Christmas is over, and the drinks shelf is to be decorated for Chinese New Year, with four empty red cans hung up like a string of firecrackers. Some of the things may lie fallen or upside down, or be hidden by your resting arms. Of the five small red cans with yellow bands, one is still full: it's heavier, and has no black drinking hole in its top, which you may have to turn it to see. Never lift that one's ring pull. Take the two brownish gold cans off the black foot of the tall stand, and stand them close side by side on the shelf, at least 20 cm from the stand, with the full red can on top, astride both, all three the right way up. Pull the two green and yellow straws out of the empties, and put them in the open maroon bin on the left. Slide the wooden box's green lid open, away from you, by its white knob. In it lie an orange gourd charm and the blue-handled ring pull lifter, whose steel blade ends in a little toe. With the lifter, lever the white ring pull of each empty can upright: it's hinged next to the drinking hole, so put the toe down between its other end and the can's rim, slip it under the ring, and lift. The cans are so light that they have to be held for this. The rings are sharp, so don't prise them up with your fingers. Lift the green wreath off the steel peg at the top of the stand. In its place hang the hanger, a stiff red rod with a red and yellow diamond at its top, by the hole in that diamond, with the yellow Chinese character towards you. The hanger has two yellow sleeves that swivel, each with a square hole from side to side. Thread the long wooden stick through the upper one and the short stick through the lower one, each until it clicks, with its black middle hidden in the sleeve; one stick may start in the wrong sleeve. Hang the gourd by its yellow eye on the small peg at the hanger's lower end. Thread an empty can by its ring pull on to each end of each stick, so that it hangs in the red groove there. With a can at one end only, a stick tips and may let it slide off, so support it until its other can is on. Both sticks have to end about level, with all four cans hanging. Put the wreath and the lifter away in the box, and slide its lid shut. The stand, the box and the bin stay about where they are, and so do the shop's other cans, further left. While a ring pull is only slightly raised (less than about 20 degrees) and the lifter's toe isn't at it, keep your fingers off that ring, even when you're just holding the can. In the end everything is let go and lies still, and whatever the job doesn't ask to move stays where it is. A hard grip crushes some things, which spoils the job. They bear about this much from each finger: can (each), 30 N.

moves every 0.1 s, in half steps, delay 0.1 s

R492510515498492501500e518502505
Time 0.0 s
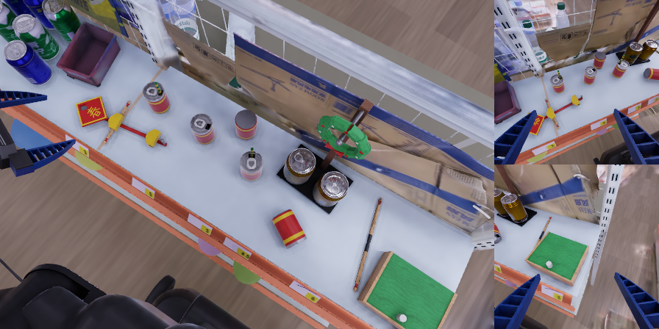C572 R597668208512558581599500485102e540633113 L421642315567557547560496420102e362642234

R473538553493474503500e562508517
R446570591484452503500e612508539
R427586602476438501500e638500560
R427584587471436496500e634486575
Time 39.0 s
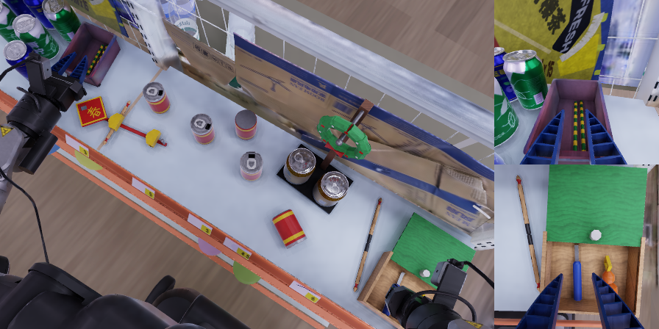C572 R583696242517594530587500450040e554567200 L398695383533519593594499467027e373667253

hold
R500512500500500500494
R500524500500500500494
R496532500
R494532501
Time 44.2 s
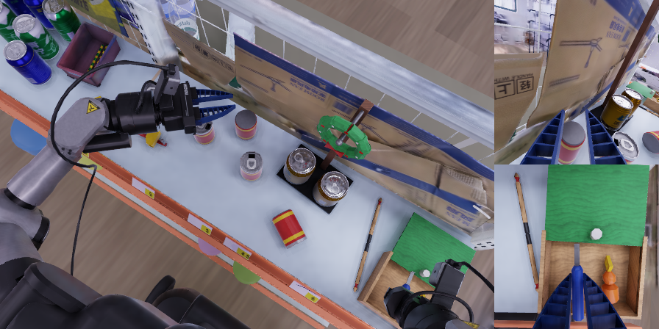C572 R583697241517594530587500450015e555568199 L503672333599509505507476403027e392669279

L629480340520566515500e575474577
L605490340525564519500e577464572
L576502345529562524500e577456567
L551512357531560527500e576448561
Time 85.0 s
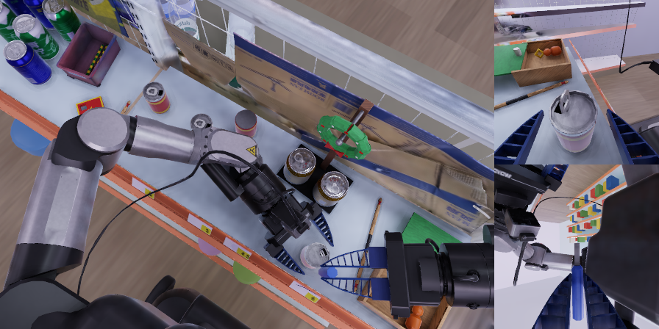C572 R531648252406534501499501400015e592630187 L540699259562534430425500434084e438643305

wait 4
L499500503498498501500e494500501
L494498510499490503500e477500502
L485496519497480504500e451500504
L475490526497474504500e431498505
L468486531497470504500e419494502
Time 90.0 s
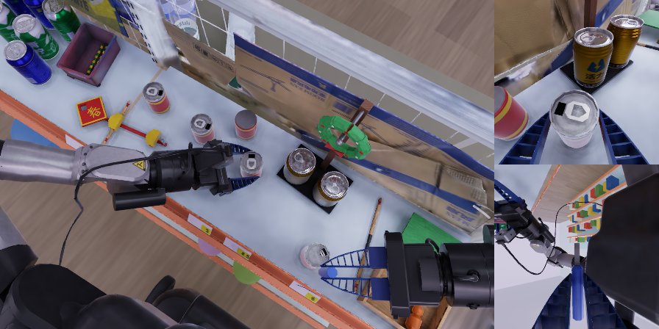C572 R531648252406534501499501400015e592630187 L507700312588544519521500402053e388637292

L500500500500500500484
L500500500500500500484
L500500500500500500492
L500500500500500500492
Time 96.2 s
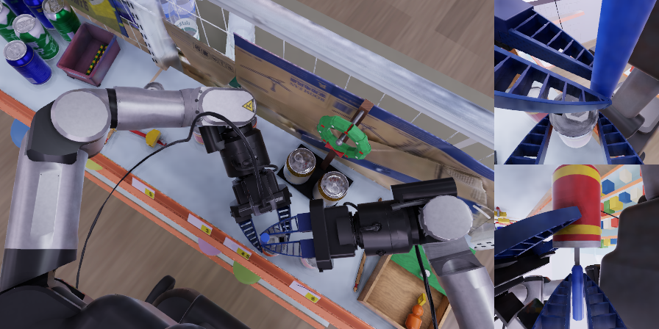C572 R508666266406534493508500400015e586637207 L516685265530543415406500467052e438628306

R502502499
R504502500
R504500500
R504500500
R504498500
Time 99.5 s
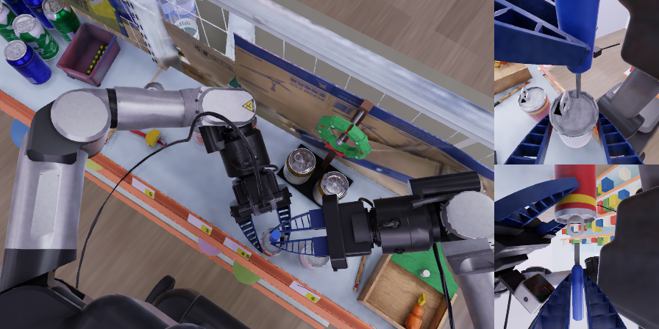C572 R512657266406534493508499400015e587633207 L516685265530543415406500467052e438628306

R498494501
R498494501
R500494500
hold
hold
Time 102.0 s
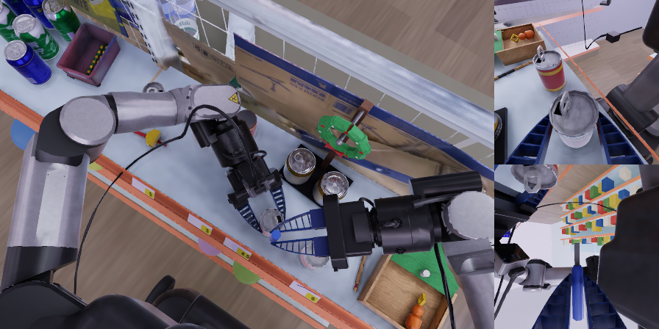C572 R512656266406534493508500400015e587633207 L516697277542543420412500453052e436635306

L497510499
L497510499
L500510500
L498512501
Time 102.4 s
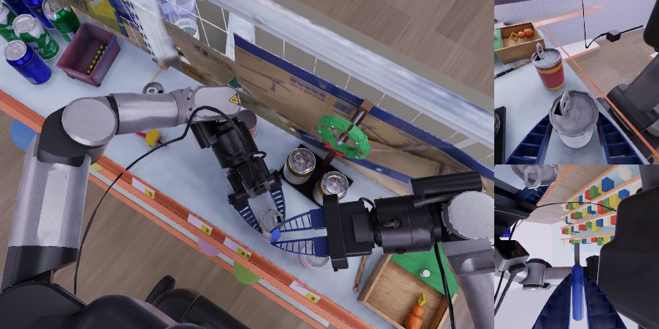C572 R512656266406534493508500400015e587633207 L516698277542543420412500453052e436636306

L498512501
L497510499
L497506499501500502534
L497504499501500502534
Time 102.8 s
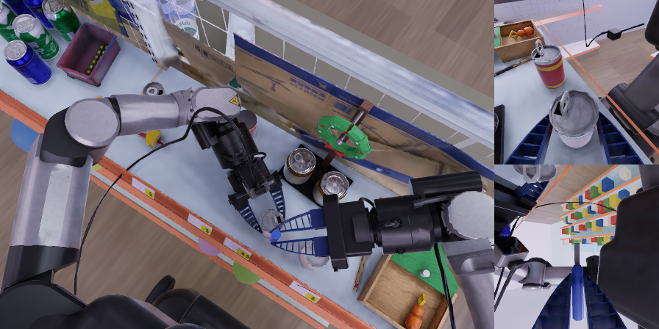C572 R512656266406534493508500400015e587633207 L516700277542543420412500453060e436637306

L498504501500500500524
L498502501502500499505
hold
hold
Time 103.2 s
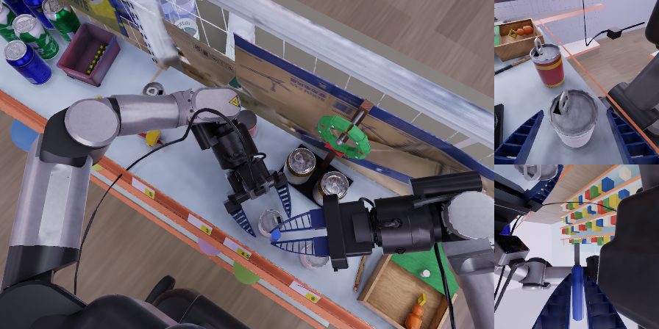C572 R512656266406534493508500400015e587633207 L516700276542544420412500453084e436636306

hold
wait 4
L497490508496496497500e489498501
L489462528490484489500e457492503
L474434552485470478500e420484501
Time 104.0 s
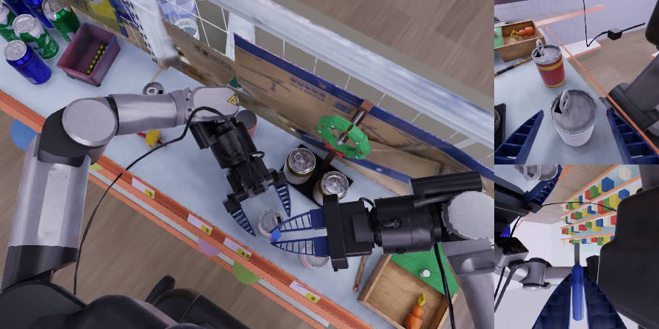C572 R512656266406534493508500400015e587633207 L515696279547540421414502449084e431635306

L464420568483464475500e401478497
L463424565486466476500e409478491
L472448543492476484500e437484490
L486480518495490494500e473492495
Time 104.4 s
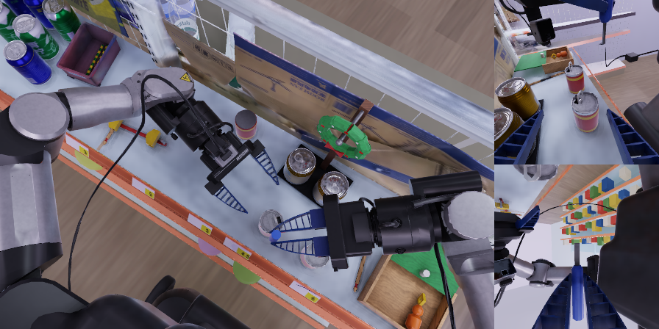C572 R512656266406534493508500400015e587633207 L509682291569524432428510431084e418632305

L496496502
hold
hold
hold
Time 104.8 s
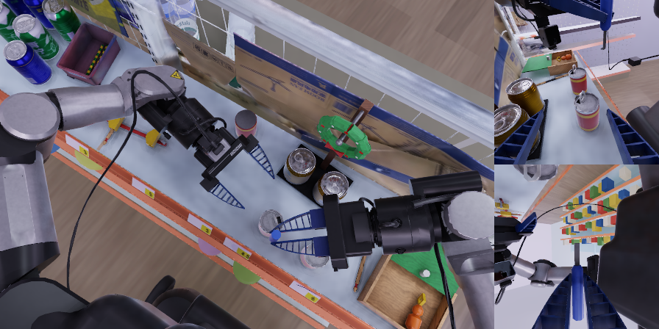C572 R512656266406534493508500400015e587633207 L508681291569523432429509430084e413631305

L498498510499492498500e488496497
L491496536496476497500e462492490
L471496574494454496500e428486479
L447500606492434497500e403478465
L419510626491420504500e391466449
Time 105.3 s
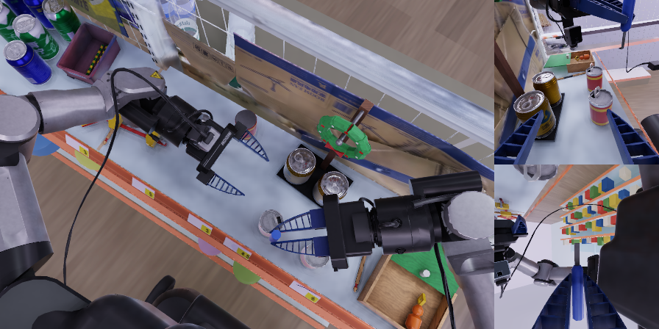C572 R512656266406534493508500400015e587633207 L504680306588518456453509412084e403628300

L389524628491418513500e393456436
L369534615491422518500e406450430
L364538591491430522500e425450432
L380536560490446520500e447456441
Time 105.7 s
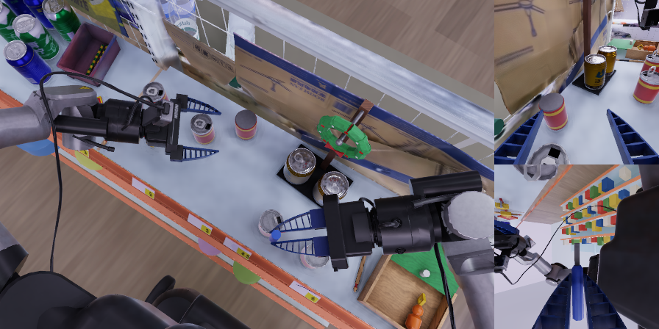C572 R512656266406534493508500400015e587633207 L480685330596528508507502400084e385620289

L422522531494468514500e471470463
L469510509496488506500e489488486
L495502498
hold
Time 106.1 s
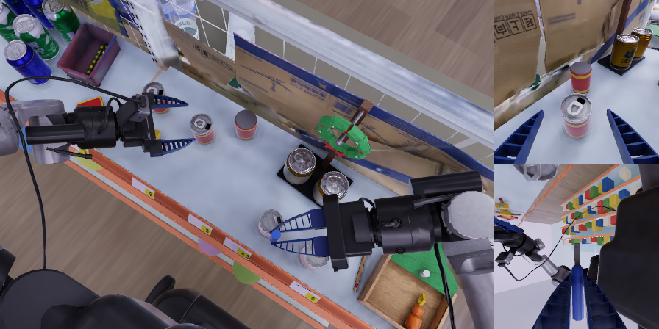C572 R512656266406534493508500400015e587633207 L470688334592534520521500402084e381617284

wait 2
L515522504e510518515
L544566512e528554540
L553582508e533568544
L529548499e517540521
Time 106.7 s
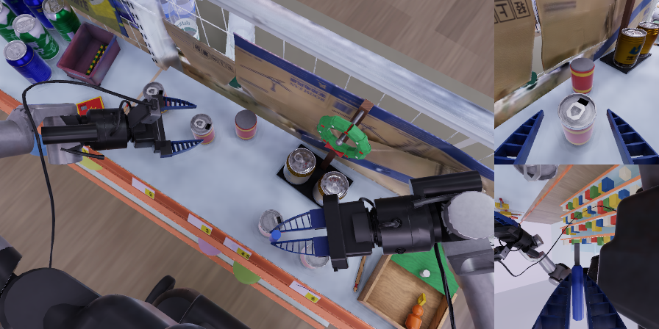C572 R512656266406534493508500400015e587633207 L477698335592534519521500402084e383621288

L505512502
hold
hold
hold
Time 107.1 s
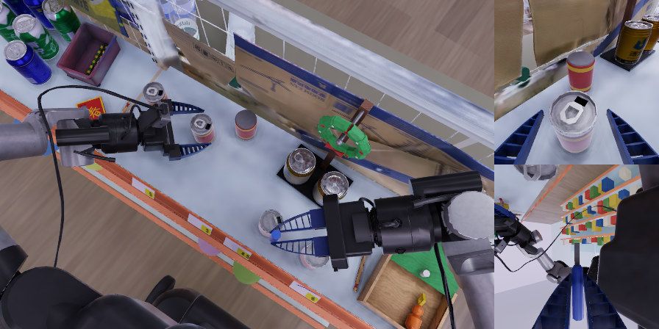C572 R512656266406534493508500400015e587633207 L478699336592534520521500402084e385625290

L498502501500500500492
L498502501500500500492
L500502500500500500484
L502500499500500500484
L500500500500500500484
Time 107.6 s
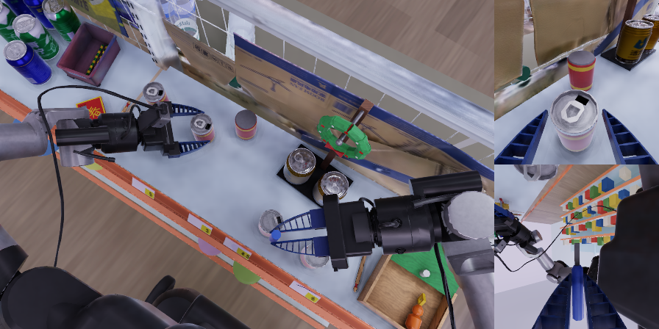C572 R512656266406534493508500400015e587633207 L478700336592534520521500402064e385625290

L500500500500500500484
L500500500500500500484
L500500500500500500484
L500500500500500500484
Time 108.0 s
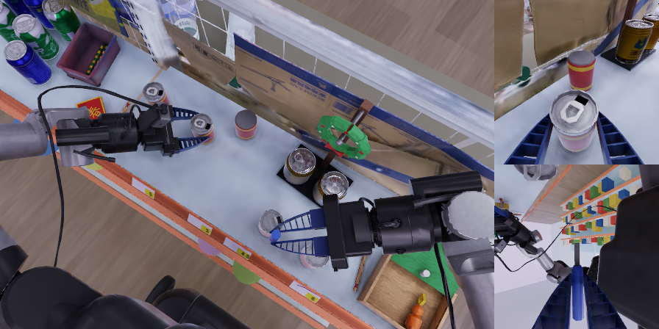C572 R512656266406534493508500400015e587633207 L478699336592534520521500402052e385625290

L500500500500500500492
L500500500500500500492
L500488500500500500492
L500476500
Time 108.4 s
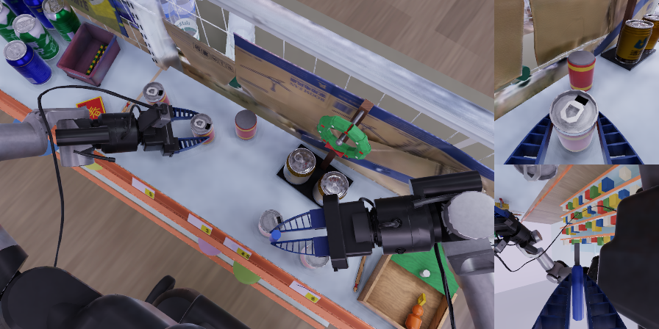C572 R512656266406534493508500400015e587633207 L478699336592534520521499402052e384624289

L500468500
L500478500
L503490501
hold
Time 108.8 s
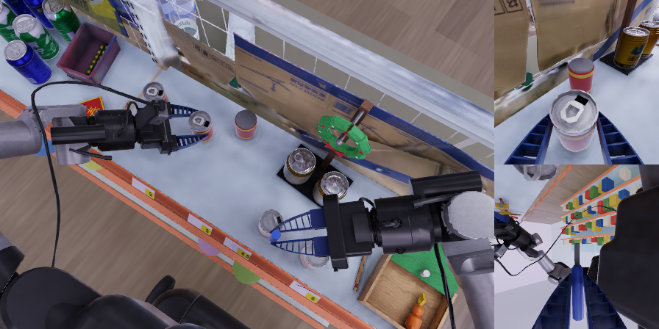C572 R512656266406534493508500400015e587633207 L477695336592534520521500402052e384622288

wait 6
L523490469500510500490e502494499
L565468400499532498490e505484502
L589448348499550498490e508476503
L566454370502542499490e505480502
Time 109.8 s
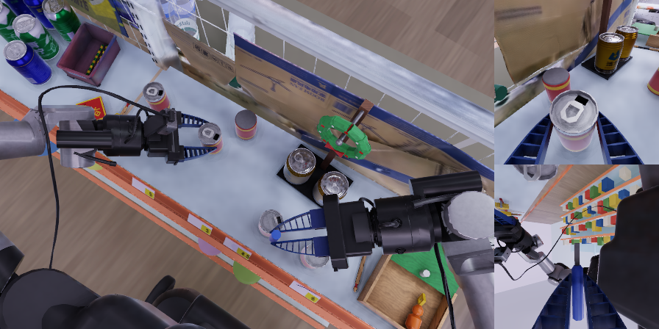C572 R512656266406534493508500400015e587633207 L489690318594534500501498400052e384620289

L528476442503518501490e502490499
L502496490
hold
hold
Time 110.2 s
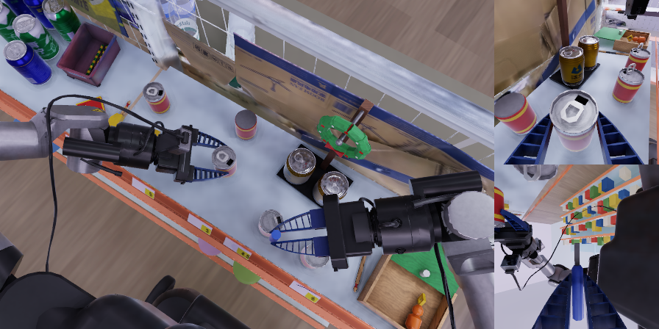C572 R512656266406534493508500400015e587633207 L492687310594534493493499400052e385618289

hold
R496504506499502498490e500500500
R487514520497510493490e499498503
R475524539494518487490e498498505
R465530552491524486490e497496508
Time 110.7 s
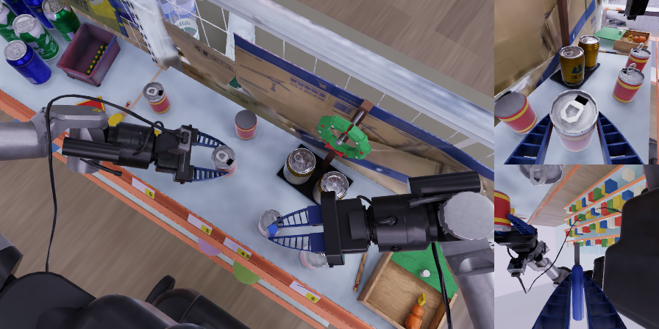C572 R510659271408539499500497400015e587632207 L492687310594535493493499400052e385618289

R460530564491530486490e494496512
R458528569493532486490e494496514
R456516570496532491490e494496514
R455504567500532496490e494494514
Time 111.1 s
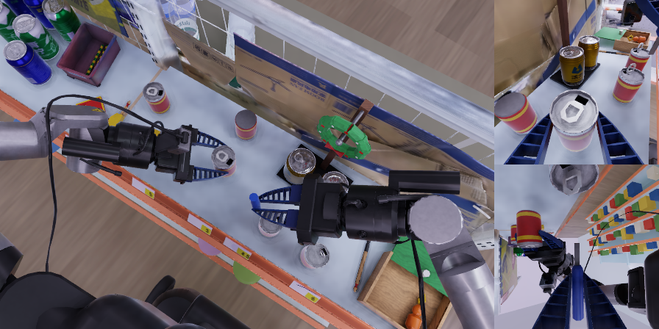C572 R502664286414547519475492404015e586631209 L492687310594535494493499400052e385618289

R457494559502530499490e494494512
R460486546504522503490e494496512
R468484531504516505490e495498509
R479490517504510503490e498498505
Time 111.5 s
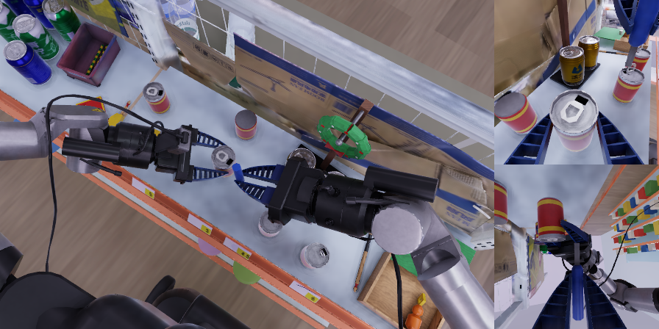C572 R496662297418545536457494410015e585630211 L492687310594535494493499400052e385618289

R489498505e499498503
hold
hold
hold
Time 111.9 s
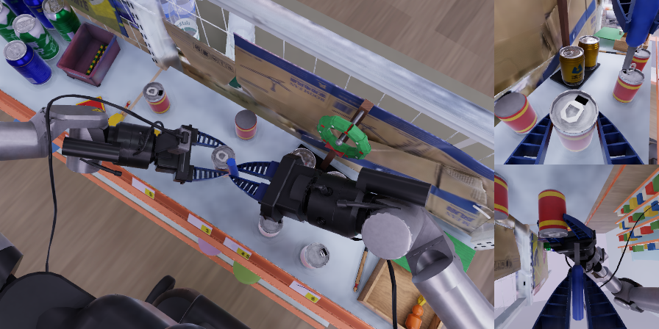C572 R494661297419545537456494410015e584631212 L492687310594535494493499400052e385618289

hold
R494504512501502502490e496506506
R483514542504512503490e488514521
R468522571509520505490e479524535
R453520576515520508490e471530541
R449512565516518510490e472528538
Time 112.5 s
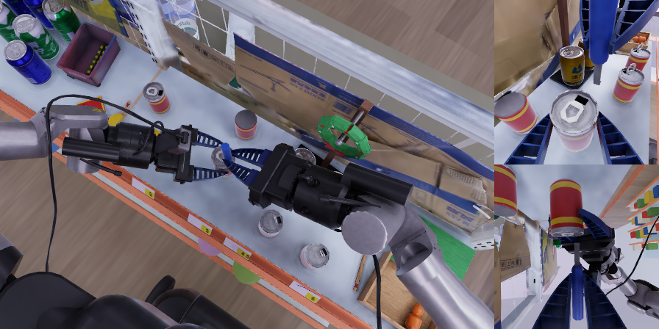C572 R489664310422539550446499416015e581634217 L492687310594535494493499400052e385618289

R463506538509510509490e479520526
R481504511e490510512
R498502505
R503504501
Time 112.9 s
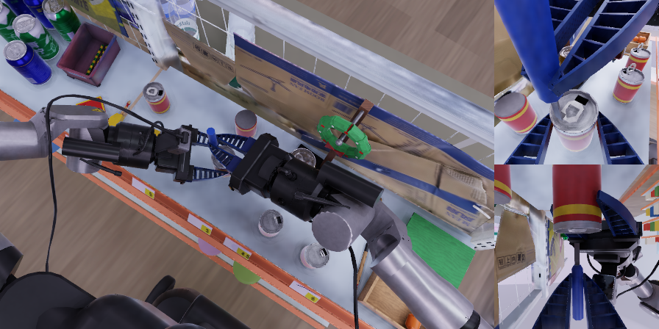C572 R484664315423534554442500418015e578637221 L492687310594535494493499400052e385618289

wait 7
R498502501
R498506501
R496508500
R496510500
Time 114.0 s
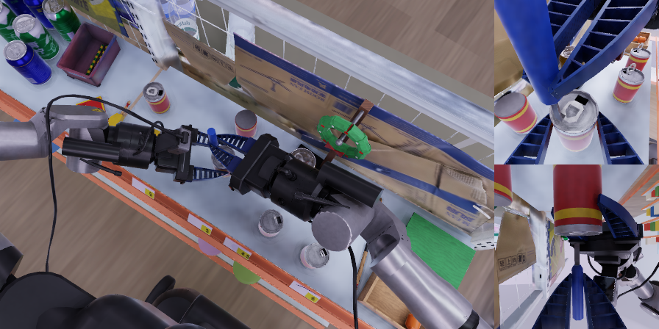C572 R484665315423534555442500419015e578637221 L492687310594535493493499400052e385618289

R497508499
R497508499
R498506501
R499506498
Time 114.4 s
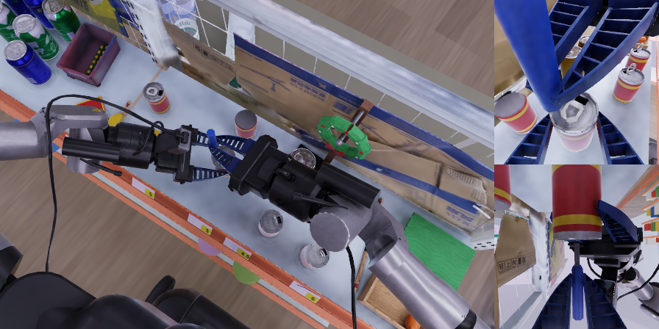C572 R483666315423534555442500419015e578638221 L492687310594535493493499400052e385618289

R500506500
R499504498
R497504499
R497504499
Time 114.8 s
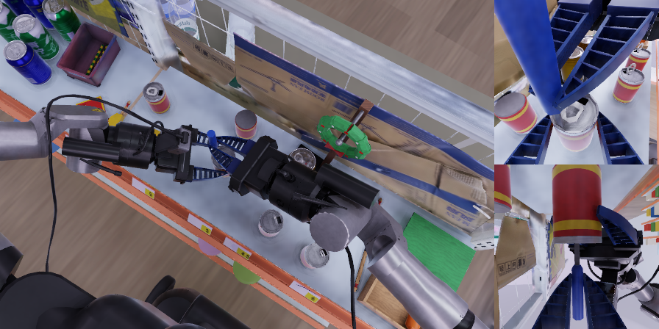C572 R484667315423534555442500419015e578639221 L492687310594535493493499400052e385618289

R497504499
hold
R502502499
R503500496
R505498496
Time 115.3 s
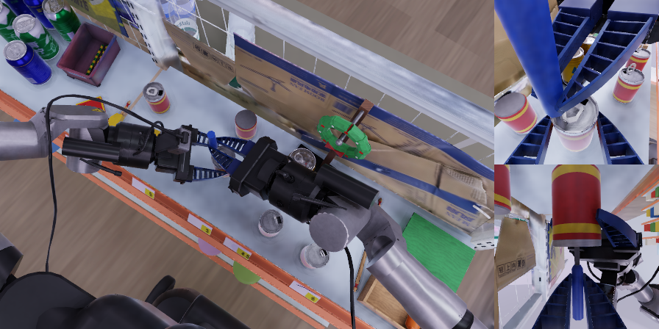C572 R484668314423534555442500419015e578639220 L492687310594535493493499400052e385618289

R505496496
R501496497
R499494498
R497490499
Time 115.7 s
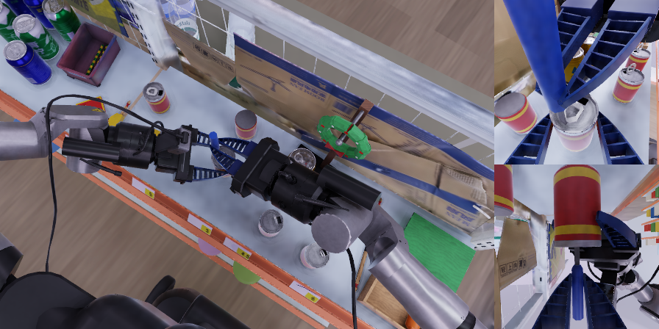C572 R485668314424534555442500419015e578639220 L492687310594535493493499400052e385618289

R499484498
R499480498
R501480497
R503480496
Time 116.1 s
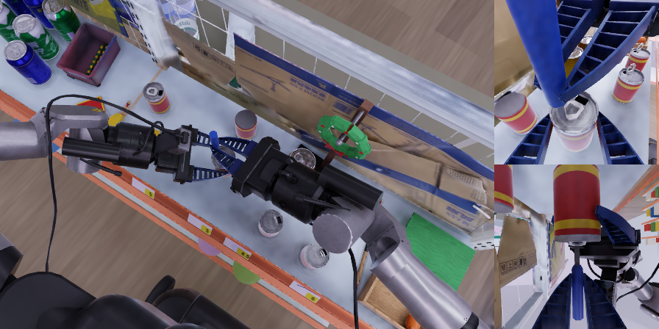C572 R485666314424534555442499419015e579638220 L492687310594534493493499400052e385618289

R505480496
R506482495
R506484495
R507486492
